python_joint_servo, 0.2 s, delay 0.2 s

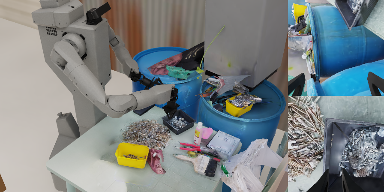R joints -59 -19 84 77 28 4 79, 575 62 94, 0 1 -100, 45 89 1, 19. L joints -18 55 -28 -125 -46 44 5, 444 252 163, 93 0 -37, -37 1 -93, 89. Camera 949 -1442 1317, -29 77 -56, 94 35 0
right.servo_j([-1.032, -0.332, 1.460, 1.345, 0.497, 0.063, 1.378])
right.gripper.move(0.019)
left.servo_j([-0.318, 0.961, -0.494, -2.188, -0.794, 0.763, 0.086])
left.gripper.move(0.089)

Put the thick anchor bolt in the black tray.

right.servo_j([-1.029, -0.463, 1.488, 1.517, 0.511, 0.149, 1.369])
right.gripper.move(0.026)
